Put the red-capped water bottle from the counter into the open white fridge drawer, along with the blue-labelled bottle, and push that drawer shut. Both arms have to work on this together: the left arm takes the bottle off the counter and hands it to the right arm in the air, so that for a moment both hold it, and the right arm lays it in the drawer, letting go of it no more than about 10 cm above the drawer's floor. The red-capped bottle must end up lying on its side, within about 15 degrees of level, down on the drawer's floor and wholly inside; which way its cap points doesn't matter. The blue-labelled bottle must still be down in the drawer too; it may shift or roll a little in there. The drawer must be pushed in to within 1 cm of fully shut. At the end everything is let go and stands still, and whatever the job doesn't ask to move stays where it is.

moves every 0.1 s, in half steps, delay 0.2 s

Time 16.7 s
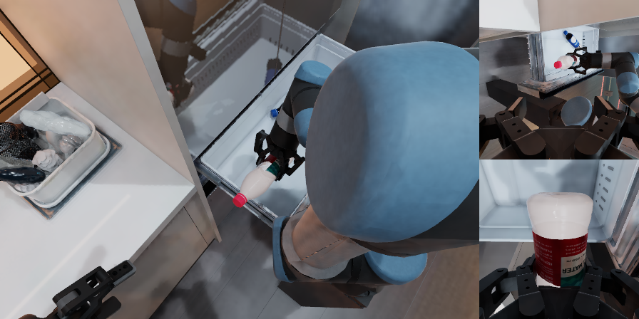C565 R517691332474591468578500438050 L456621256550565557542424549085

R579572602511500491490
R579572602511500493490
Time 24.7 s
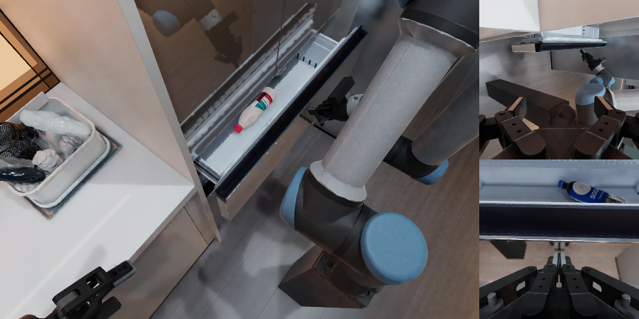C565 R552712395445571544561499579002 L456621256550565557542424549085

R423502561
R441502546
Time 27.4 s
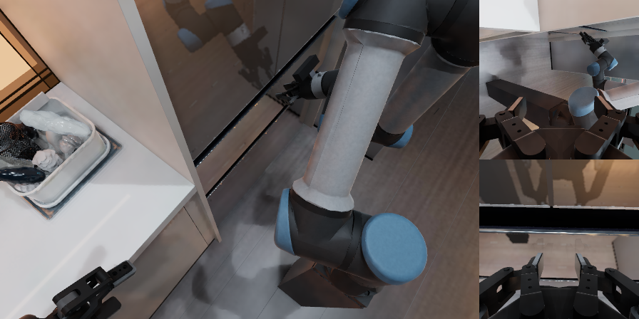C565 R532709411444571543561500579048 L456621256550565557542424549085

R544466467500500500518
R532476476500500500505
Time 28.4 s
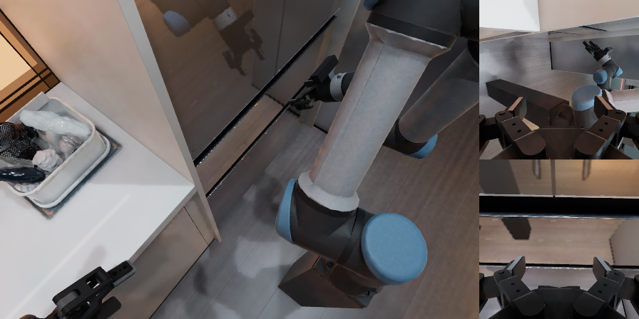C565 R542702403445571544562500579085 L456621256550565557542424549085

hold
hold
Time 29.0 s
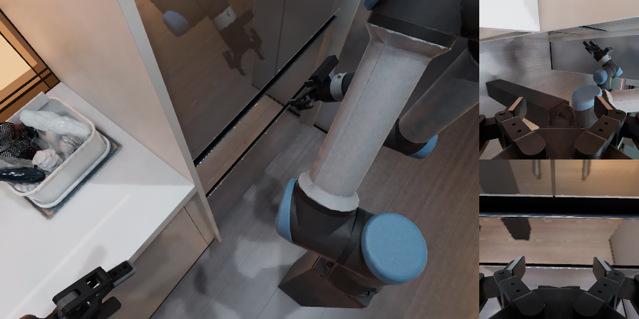C565 R542702403445571544562500579085 L456621256550565557542424549085

hold
hold
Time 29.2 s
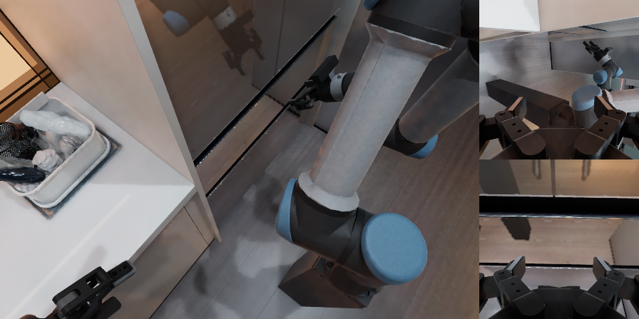C565 R542702403445571544562500579085 L456621256550565557542424549085

done
